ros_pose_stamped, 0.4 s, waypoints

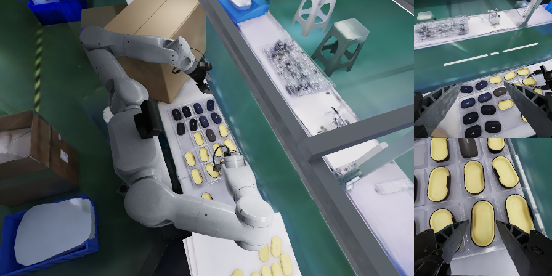R 333 1 20, 8 41 -91, 98 -18 0, 52. L 355 305 279, 55 -15 -82, -25 -97 1, 83. Camera 96 -401 1087, 16 48 -86, 95 -32 0
right_pose: {position: {x: 0.3331, y: 0.0012, z: 0.0202}, orientation: {x: -0.751, y: -0.624, z: -0.165, w: 0.138}}
right_gripper: {position: 0.0521}
left_pose: {position: {x: 0.3555, y: 0.3051, z: 0.2786}, orientation: {x: 0.947, y: -0.118, z: 0.296, w: 0.041}}
left_gripper: {position: 0.0826}

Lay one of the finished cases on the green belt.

right_pose: {position: {x: 0.3336, y: 0.0027, z: 0.0206}, orientation: {x: -0.750, y: -0.624, z: -0.168, w: 0.140}}
right_gripper: {position: 0.0313}
